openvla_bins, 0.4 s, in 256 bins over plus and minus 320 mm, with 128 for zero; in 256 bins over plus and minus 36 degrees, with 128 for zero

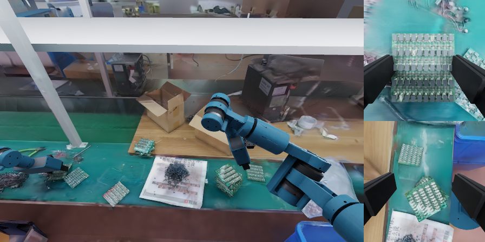R 241 147 680, 44 68 58, 1 65 -76, 72. L -598 237 837, 11 43 90, 99 -14 -5, 69. Base. Camera 746, 0 -77 -64

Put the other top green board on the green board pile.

128 128 128 128 128 128 255 128 125 125 127 127 129 158 128 128 128
